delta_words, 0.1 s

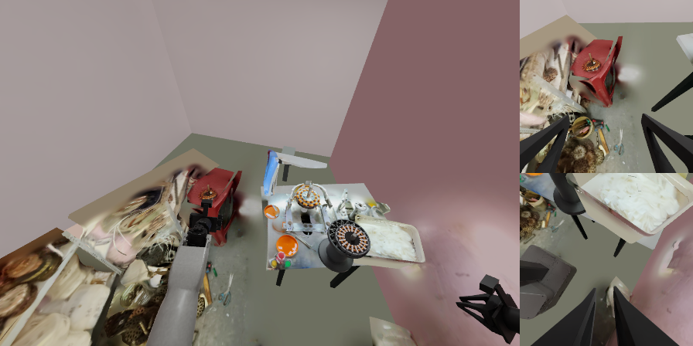R 628 661 109, -27 83 49, 87 -1 49, 21. L -237 723 451, -9 60 79, 99 16 0, 89. Base. Camera 868, 0 70 72, 100 0 0

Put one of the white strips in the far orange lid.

R right 0 open 1 B510502505
